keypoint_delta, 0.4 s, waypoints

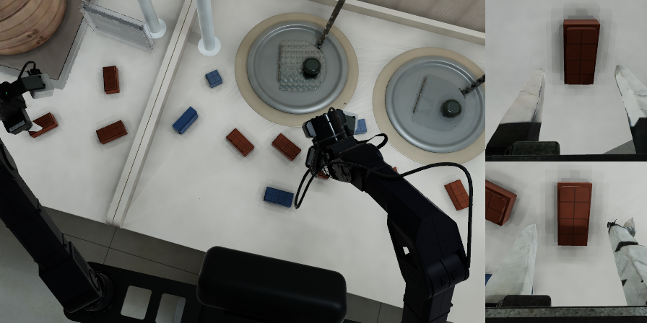R 189 908 209, 7 96 27, 97 1 -26, 54. L -478 909 311, 11 99 7, 49 1 -87, 55. Camera 967, 0 97 22, 100 0 0

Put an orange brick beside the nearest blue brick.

R500543504506501495498499499 L501543498499499503504500495
